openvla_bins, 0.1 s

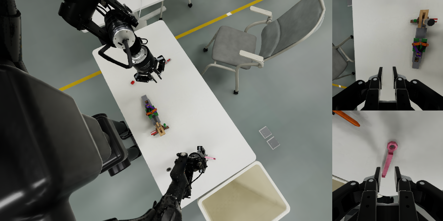R 227 273 761, 56 20 81, -1 -97 25, 25. L -38 -137 565, 31 24 92, -83 54 14, 22. Camera 846, 0 -23 -97

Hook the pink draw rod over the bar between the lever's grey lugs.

128 128 128 128 128 128 74 128 128 128 128 128 128 64
